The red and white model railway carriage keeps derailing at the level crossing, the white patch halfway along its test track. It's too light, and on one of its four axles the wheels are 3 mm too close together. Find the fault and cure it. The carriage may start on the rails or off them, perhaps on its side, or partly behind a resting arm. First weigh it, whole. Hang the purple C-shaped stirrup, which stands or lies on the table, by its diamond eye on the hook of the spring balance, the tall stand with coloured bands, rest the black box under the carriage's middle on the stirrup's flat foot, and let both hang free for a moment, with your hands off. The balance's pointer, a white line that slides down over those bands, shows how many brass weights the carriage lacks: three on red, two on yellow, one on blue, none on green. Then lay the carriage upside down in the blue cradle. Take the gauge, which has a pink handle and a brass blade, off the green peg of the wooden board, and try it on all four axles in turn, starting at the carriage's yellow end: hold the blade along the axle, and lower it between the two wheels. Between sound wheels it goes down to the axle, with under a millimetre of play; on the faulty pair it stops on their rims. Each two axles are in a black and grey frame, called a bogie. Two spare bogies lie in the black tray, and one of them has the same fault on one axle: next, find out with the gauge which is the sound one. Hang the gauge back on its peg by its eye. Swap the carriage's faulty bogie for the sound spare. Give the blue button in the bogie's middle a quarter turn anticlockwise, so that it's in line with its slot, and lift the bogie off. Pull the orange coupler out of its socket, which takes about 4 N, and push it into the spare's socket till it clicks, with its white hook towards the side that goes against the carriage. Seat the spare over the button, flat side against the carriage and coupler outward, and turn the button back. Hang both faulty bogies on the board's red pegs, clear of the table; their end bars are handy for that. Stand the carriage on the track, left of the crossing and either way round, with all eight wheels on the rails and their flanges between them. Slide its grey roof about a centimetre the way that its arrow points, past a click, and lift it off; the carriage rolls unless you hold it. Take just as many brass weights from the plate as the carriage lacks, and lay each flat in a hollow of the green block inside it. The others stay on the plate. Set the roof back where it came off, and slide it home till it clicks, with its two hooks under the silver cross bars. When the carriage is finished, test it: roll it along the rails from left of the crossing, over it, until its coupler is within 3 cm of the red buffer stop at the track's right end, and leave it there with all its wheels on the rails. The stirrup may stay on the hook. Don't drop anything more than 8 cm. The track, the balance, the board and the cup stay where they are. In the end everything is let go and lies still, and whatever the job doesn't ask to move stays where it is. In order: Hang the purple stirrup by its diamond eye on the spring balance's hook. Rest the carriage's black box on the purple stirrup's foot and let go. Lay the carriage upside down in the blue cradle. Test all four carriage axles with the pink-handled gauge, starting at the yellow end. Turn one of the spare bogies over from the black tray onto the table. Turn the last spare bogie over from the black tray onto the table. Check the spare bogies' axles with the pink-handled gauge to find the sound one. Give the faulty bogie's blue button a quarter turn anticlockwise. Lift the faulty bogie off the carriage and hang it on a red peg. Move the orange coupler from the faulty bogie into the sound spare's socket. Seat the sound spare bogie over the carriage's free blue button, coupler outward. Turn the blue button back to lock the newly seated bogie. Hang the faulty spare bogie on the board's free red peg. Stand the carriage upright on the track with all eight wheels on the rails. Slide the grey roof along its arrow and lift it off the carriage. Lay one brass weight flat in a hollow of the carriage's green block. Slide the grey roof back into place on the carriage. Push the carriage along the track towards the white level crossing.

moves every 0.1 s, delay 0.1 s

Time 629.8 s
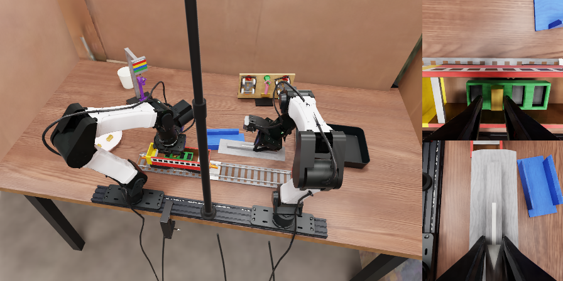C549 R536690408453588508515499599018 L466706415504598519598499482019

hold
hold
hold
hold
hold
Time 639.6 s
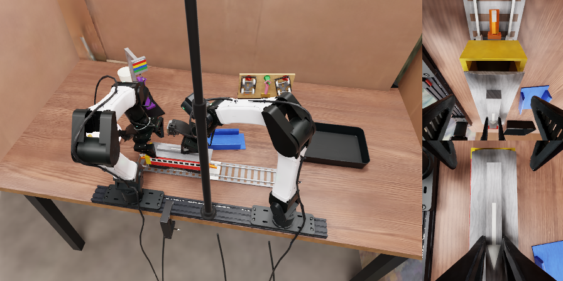C549 R474701414452588507514499599018 L454699417535594496517498598089

R501505499
R502505500
R500502500
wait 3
L504507498
L508515497500502500500
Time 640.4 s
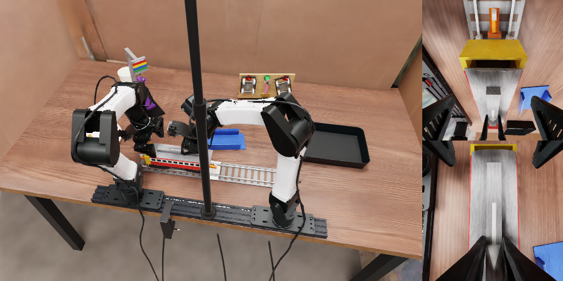C549 R474702414453588507514499599018 L454699417535594496517497598089

L510522495
L510529488495501500500
L508528487494499500500
L506527486493499500500
L505528486494500501500
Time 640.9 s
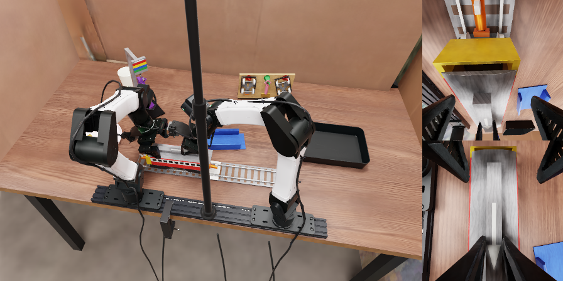C549 R474702414453588507514499599018 L458703419538592500517493598089

L501531486494501503500
L496530487495501505500
L496529489495501505500
L495528489495501505500
L494528490495501505500
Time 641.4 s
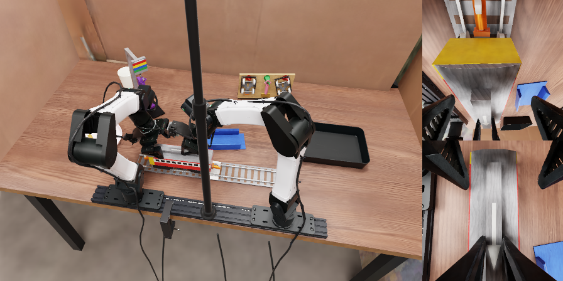C549 R474702414453588507514499599018 L459703419540592501516492598089

L494528490495501505495
L494528490495501505495
L494528490496502505494
L494528489495502505494
L493529490495502506494
